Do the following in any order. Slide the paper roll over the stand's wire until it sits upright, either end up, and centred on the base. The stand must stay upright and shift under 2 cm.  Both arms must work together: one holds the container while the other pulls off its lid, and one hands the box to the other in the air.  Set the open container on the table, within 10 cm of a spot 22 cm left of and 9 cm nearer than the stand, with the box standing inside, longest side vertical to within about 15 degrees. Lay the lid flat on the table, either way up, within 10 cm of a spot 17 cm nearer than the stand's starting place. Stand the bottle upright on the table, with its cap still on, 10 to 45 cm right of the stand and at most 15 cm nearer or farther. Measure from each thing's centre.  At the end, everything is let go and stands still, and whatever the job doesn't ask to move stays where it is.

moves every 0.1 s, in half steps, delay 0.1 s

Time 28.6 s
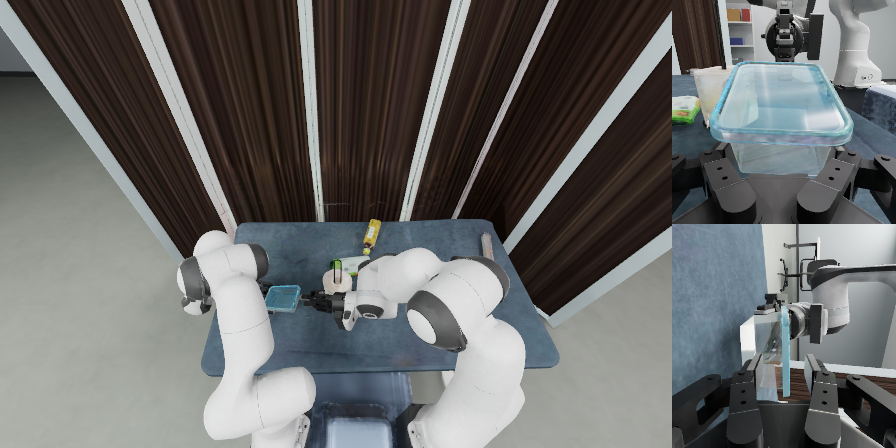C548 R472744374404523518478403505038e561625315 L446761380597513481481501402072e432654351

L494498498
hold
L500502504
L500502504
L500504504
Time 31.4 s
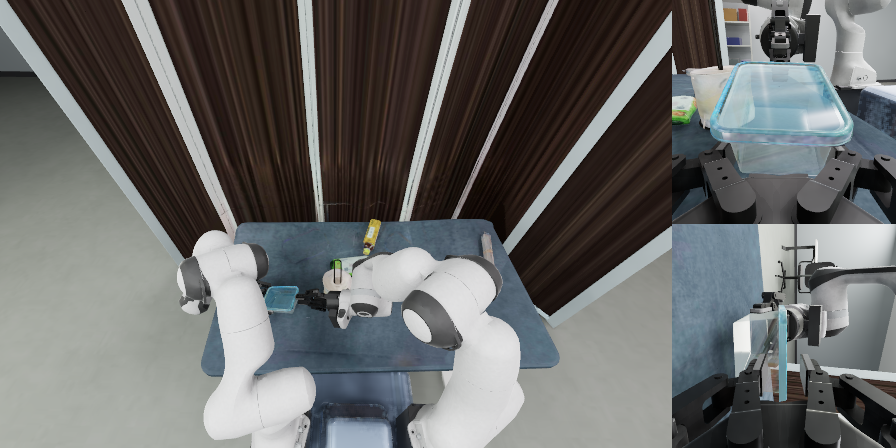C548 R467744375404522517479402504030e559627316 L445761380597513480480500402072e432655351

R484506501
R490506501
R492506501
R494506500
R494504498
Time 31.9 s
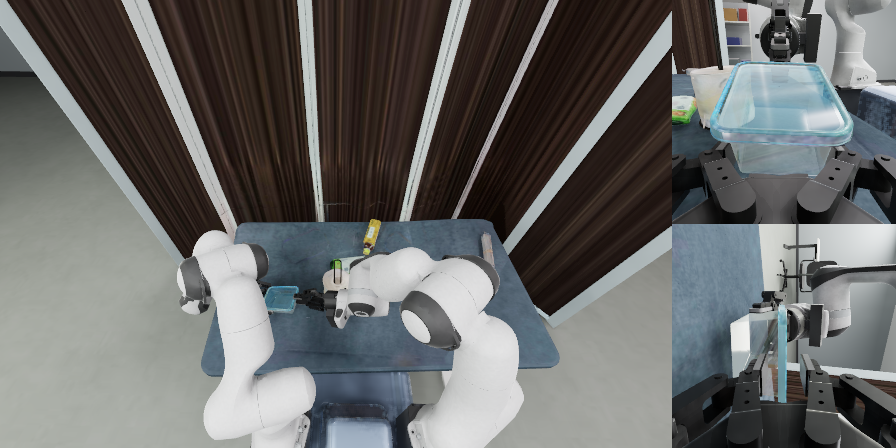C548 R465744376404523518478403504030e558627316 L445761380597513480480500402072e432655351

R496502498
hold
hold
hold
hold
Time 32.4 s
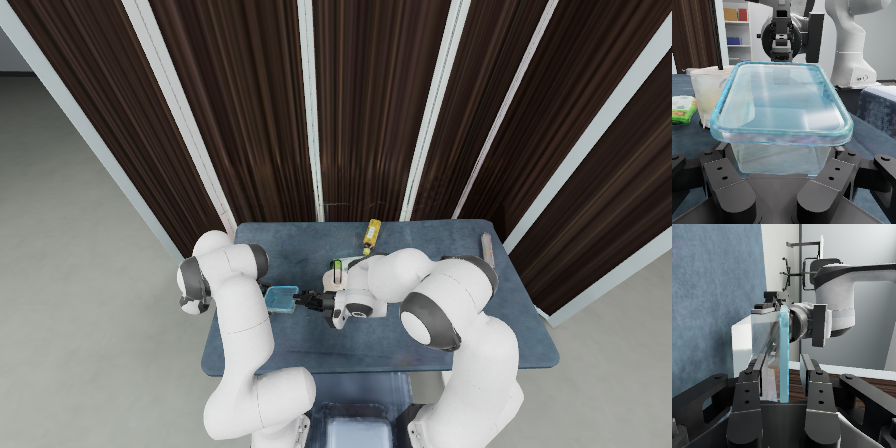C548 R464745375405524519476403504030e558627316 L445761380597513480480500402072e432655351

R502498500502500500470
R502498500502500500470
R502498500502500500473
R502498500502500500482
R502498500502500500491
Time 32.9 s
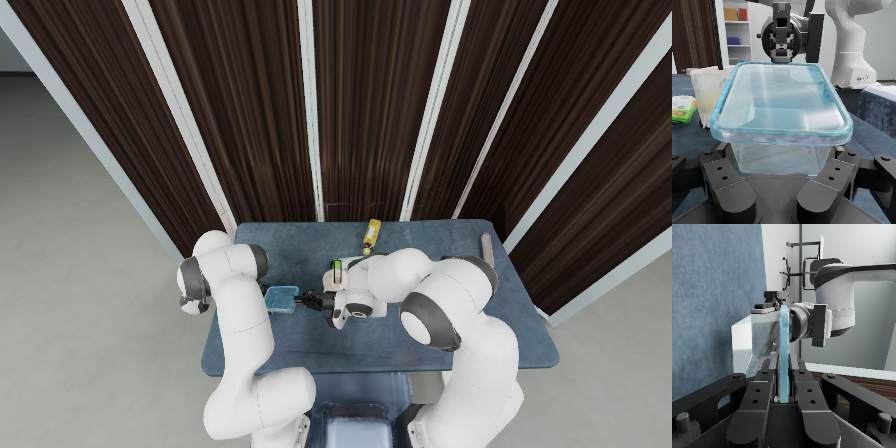C548 R464745375405524519476403504009e558627316 L445761380597513480480500402072e432655351

R502498500502500500492
R502498500500500500492
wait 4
R502494500
R502492500
R500484500
R500478500
R494468500500500496492
R488460503498500492492
R478452503495500486492
R466446506495500480492 L498504500
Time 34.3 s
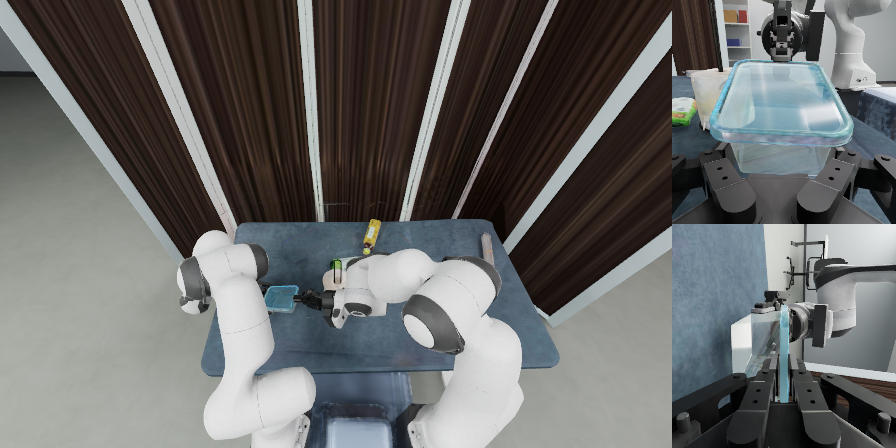C548 R464743375405526519474404503008e558626314 L445760380597512480480500402072e432655351

R460428506495498484492 L498506500
R458414507497496490492 L498506500
R464424506 L500508500
R474442504 L502508500
R490472499 L502508500
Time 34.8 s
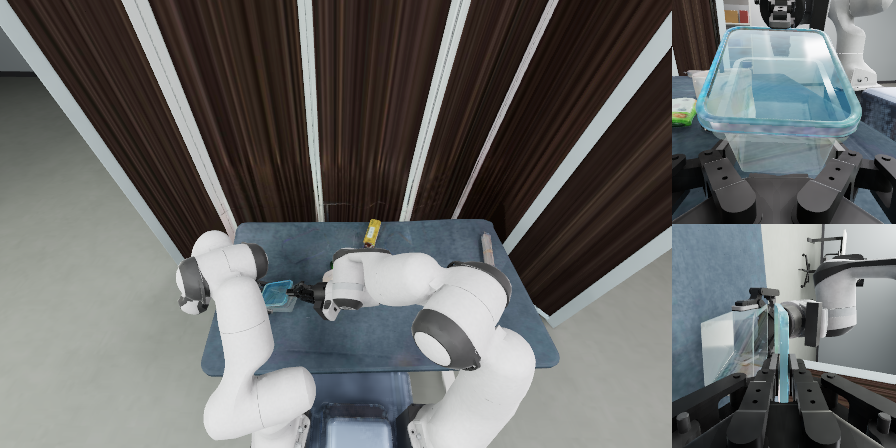C548 R459734377409536520465407505008e560622307 L445760380597513480480500402072e432654350

R498496494494496498492 L504506500
R499506492494496498492 L504504500
R498506494 L504502500
R498504496
R498502498
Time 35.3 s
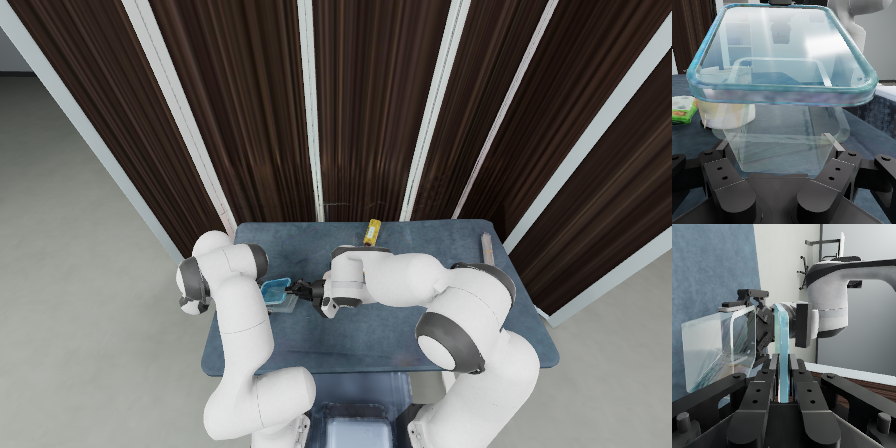C548 R458731377408535519465407506008e561621306 L445761380597513480480500402072e432655351

hold
hold
hold
R518494495
R535484488
R563476480
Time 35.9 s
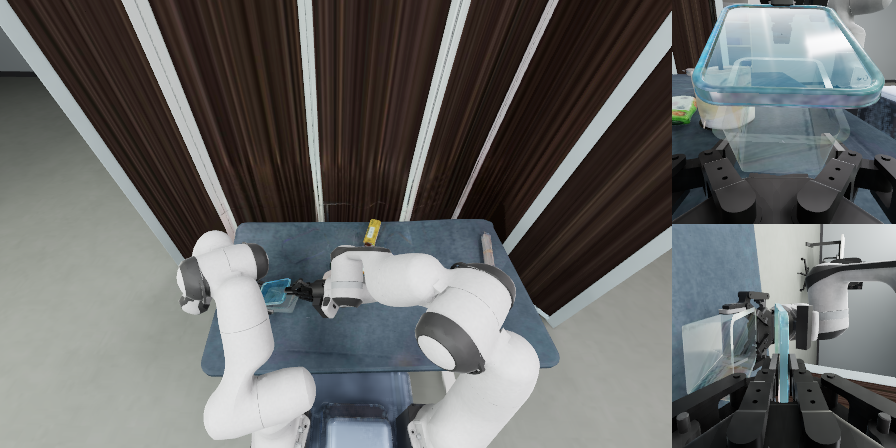C548 R458731376408536518464407506008e561621305 L445761380597513480480500402072e432655351

R587462475
R598454472502498504492
R606456467502494506492 L498508500500500506490
R610462465500492506492 L496518500503500510490
R608472465500492506492 L496522500503500514490
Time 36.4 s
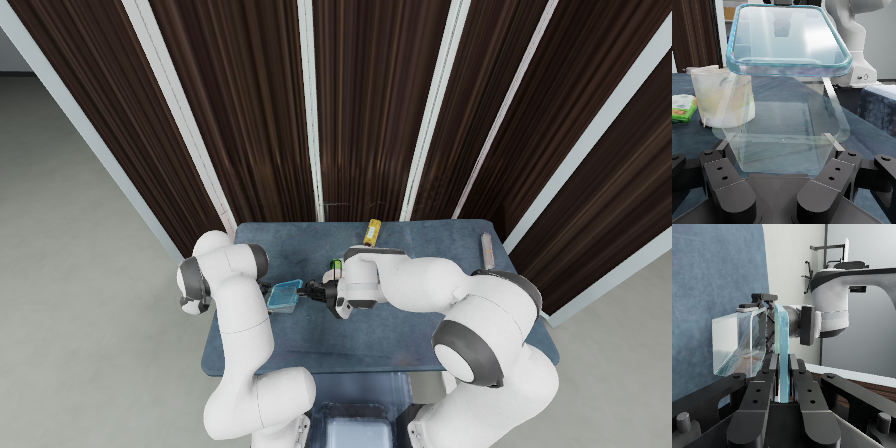C548 R471728374409538516462407505008e568618299 L445762380597514480480500402072e432655351

R606486465500488506492 L494528498503502520490
R604496465500486506492 L494530496506502526490
R598502468500484506492 L494530496506502530490
R594514472500484506492 L494526494508502532490
R590522472500484506492 L494522494508502532490
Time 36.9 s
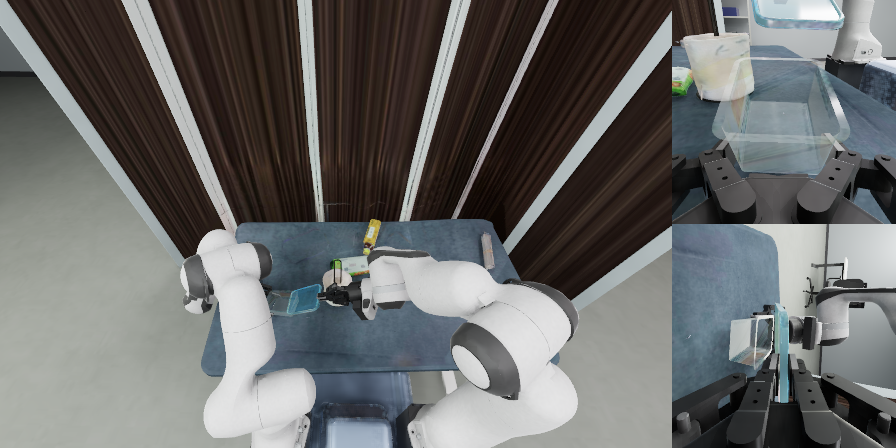C548 R490730369408538508462408503008e575615294 L444770380594528480480499402072e435653351

R585528475500484506492 L496520492508502532490
R577542477502484506492 L498518492507502522490
R571554480502484506492 L499520490505502514490
R563564482502484506492 L499522492504502508490
R559572482502486508492 L498516492
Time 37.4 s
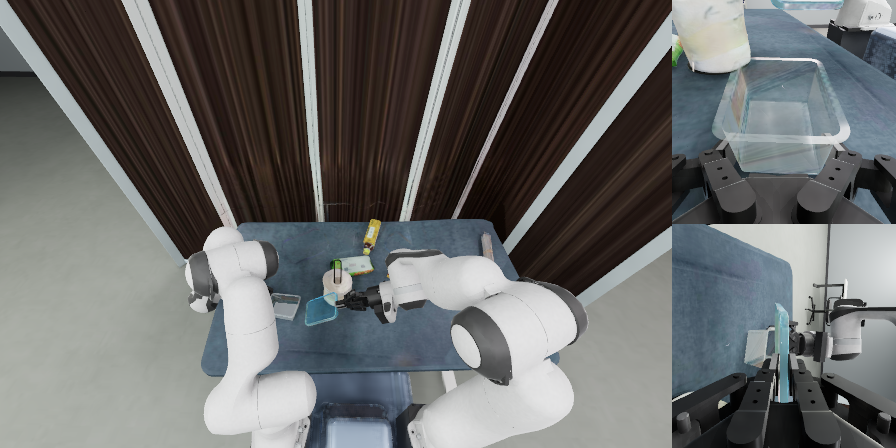C548 R503736365408539499461408501008e577616297 L443775380588542480479498402072e439650350

R555576487504486508492 L498508496
R551576489504488508492 L498508496
R550578495504488508492 L498508496
R546576497504488508492 L498508496
R542570499504490508492 L498508496
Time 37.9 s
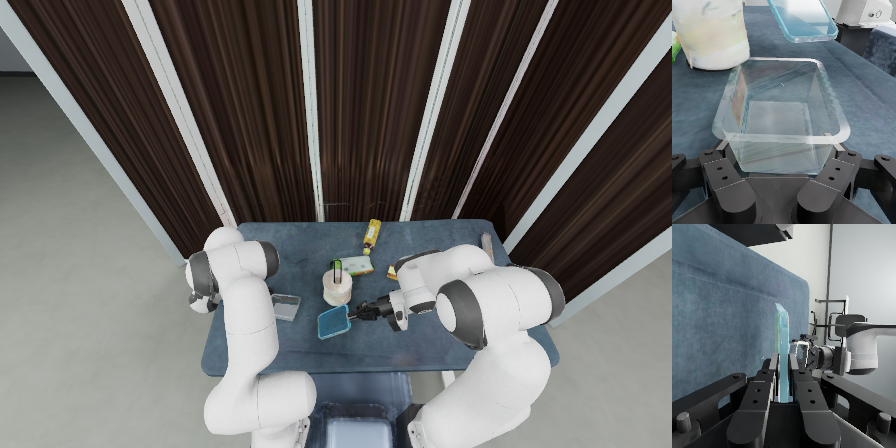C548 R514750361408538491462408499008e576620310 L443776380588543480479498402072e439650350

R530552504504492508492 L498508496
R518544505504494508492 L498508496
R510538507504496508492 L498508496
R506534508506496508492 L498508496
R506530508506498508492 L498506496
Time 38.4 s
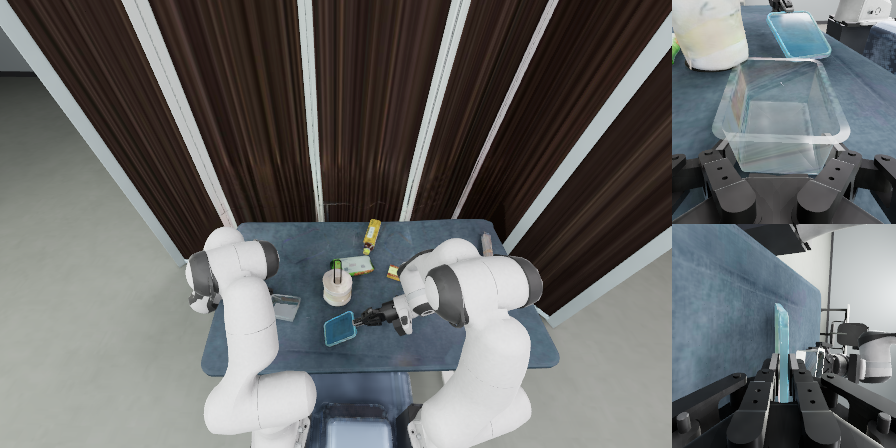C548 R520761359409538486462408497008e575626322 L443776380588544480478500402072e439649350

R504526508506498508492 L498506496
R504524508504500506492 L498506496
R502524508504500506492 L498506496
R502524508504500506492 L498506496
R502526508504500506492 L498506496
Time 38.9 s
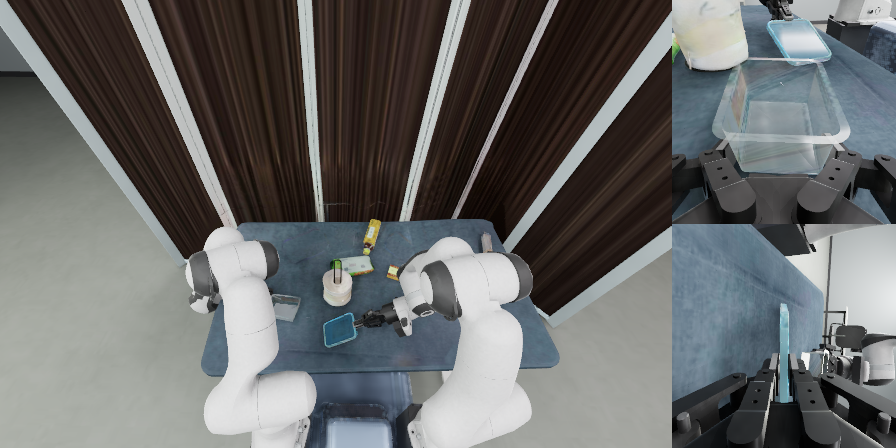C548 R521765359408537485463407497008e574630327 L443776380588544480478500402072e439649350

R502526506504500504492 L498506496
R502522506504502504492 L498506496
R502518506506502502491 L498506496
R500516506506502502491 L498506496
R500516506 L498506496
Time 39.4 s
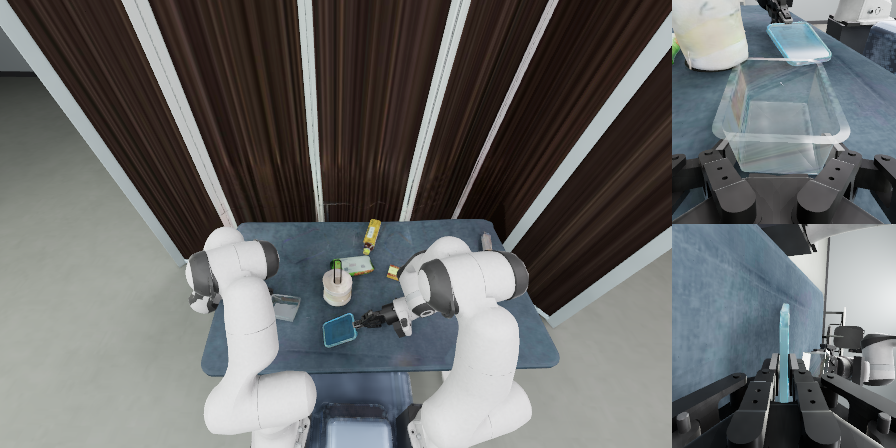C548 R521767360408536484464407496009e574631329 L443776380588544480478500402072e439649350

R500516506 L498506496
R500514506 L498506496
R500512506 L498506496
R498508506 L498506496
R498504504 L498506496
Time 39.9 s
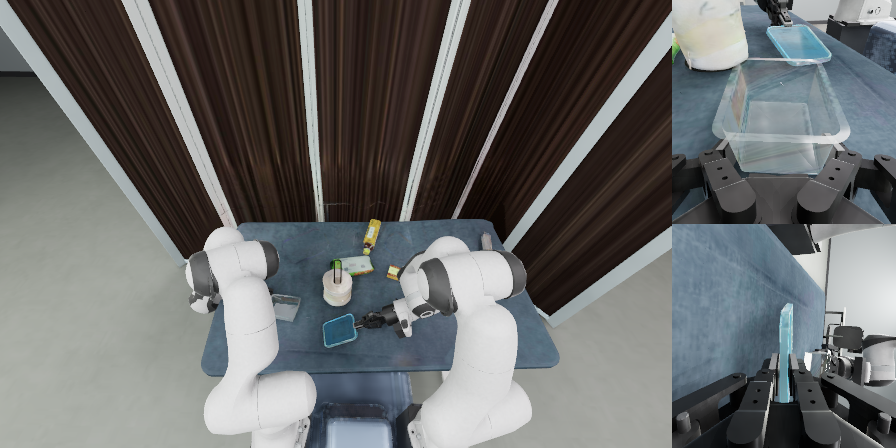C548 R521768360408536485464407495009e574632330 L443776380588544480478500402072e440649350

R498498504 L498506496
R498496504 L498506496
R498494504 L498506496
R500494502 L498506496
R500494502 L498506496
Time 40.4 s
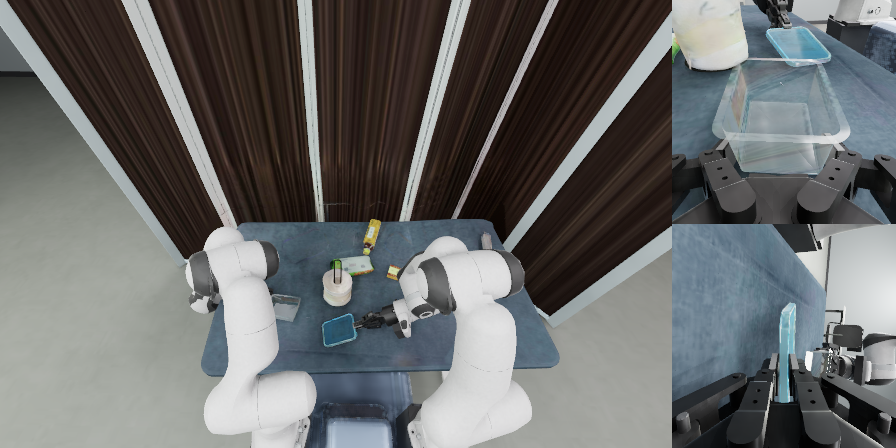C548 R521769360408536486465407494009e574633331 L443776380588544480478500402072e440649350

R500496500 L498506496
R500496500 L498506496
R500496500500500500521 L498506496500500502514
R500496500500500500521 L498506496500500502513
R500496500500500500520 L498506496500500502513
R500494500500500502512 L500502498500500500507
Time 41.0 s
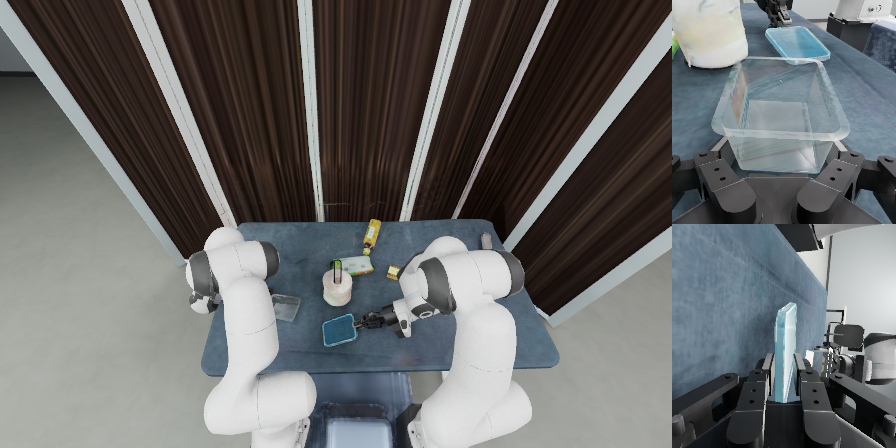C548 R521769360408536486464407494022e574633331 L443777380587545480478499402081e440649350

R500492498
R500492498 L500496504
R500492498 L500496504
R500494498 L500496504
R500494498 L500496504
R500494498 L500496504
R500494498 L500496504
R500496496 L500496504
R500498496 L500496502
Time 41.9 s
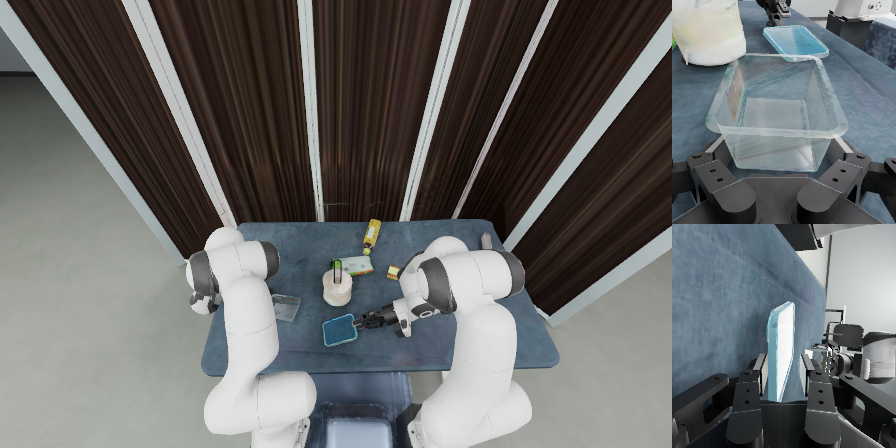C548 R521769361408536486465407494030e574633331 L443778379587545480478500402085e440649350

R500498496 L500496502
R510498497 L486494503
R520496501 L472494506
R541492511503492492500 L447490511498498500500
R560488522509486485500 L425488515
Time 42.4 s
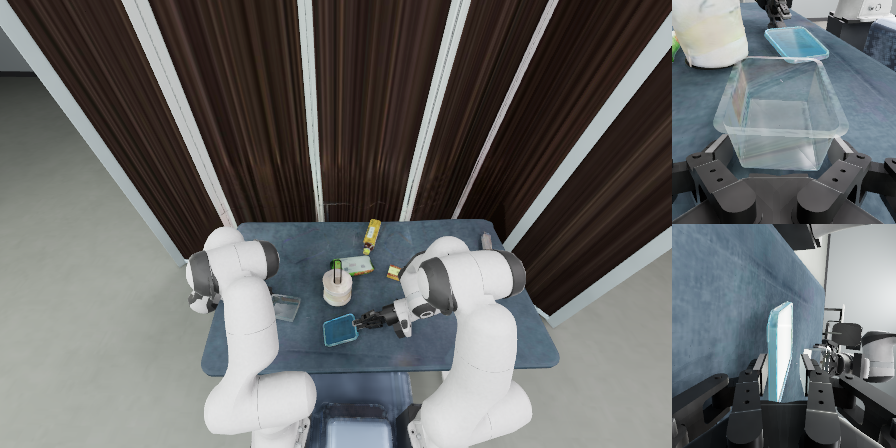C548 R521768361407535487465406495030e574633331 L442777380587545481478500402085e440649350

R564488534518476475500 L419474513482488503500
R561492546524472466500 L420462509468480508500
R555494553526468460500 L438452504459474511500
R549496553525466458500 L454444503455472513500
R550498555525466456500 L486434499455470513500
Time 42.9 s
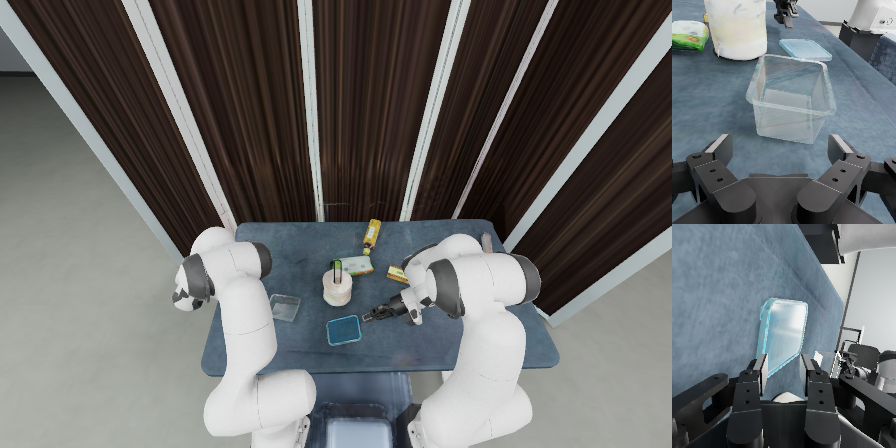C548 R532766366414547481456412480030e577629326 L430771384588545486488492401085e435650349

R552500557525466456500 L510424495453468513500
R552502557524470460500 L543424489457470513493
R550502555522472463500 L571426482463472512493
R549502553520476467500 L587430477467474512500
R535504540512482473500 L569454478477480511500
